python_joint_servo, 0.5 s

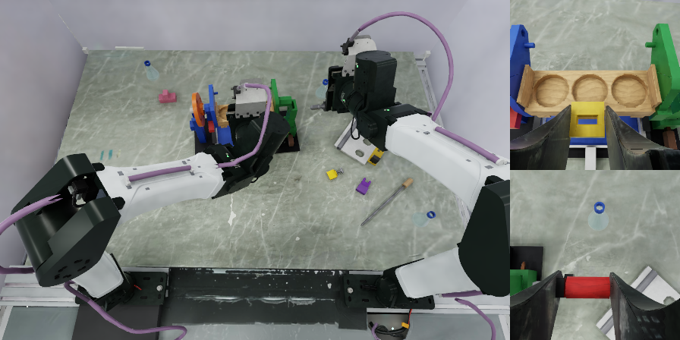R joints 16 95 60 3 8 3, 456 -200 153, 86 9 -51, 12 -99 2, 45. L joints -52 105 64 12 -56 -25, 385 27 152, 95 13 -27, 13 -99 0, 30. Camera 1 -1 720, 39 1 -92, 1 -100 0
right.servo_j([0.285, 1.664, 1.056, 0.060, 0.146, 0.055])
right.gripper.move(0.045)
left.servo_j([-0.915, 1.841, 1.114, 0.210, -0.980, -0.437])
left.gripper.move(0.030)

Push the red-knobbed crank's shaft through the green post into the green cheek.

right.gripper.move(0.000)
left.servo_j([-0.912, 1.831, 1.100, 0.207, -0.984, -0.443])
left.gripper.move(0.000)
